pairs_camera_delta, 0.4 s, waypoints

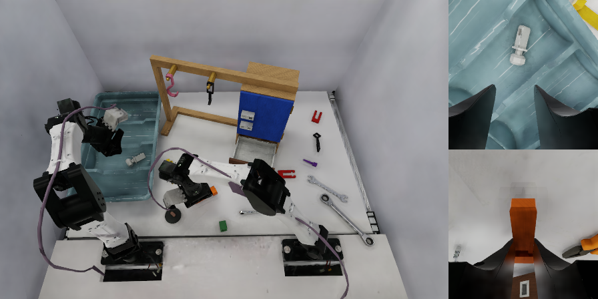R -66 166 960, 7 51 86, -49 -73 48, 22. L -394 -10 923, 34 6 94, 77 56 -31, 48. Camera 942, 1 -53 -85

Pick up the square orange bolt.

R: position x=+23 y=-37 z=-42 rotation rx=-7.5 ry=-1.5 rz=+18.7 grip=-22 | L: position x=+0 y=+0 z=+0 rotation rx=-0.5 ry=+0.2 rz=-0.2 grip=+1
